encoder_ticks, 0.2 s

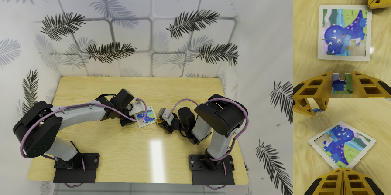R joints 36 106 8 66 -25 -15, 206 -71 16, 37 80 -47, 91 -42 0, 0. L joints -46 88 43 -22 7 19, 211 63 49, 19 -38 -90, -91 -40 -2, 26. Camera -123 -16 866, 48 1 -88, 1 -100 0
2459,3250,2138,2800,1758,1882,0,1527,3045,2542,1802,2132,2265,26

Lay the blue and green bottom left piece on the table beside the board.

2459,3251,2129,2754,1768,1878,0,1551,3036,2504,1792,2149,2309,22
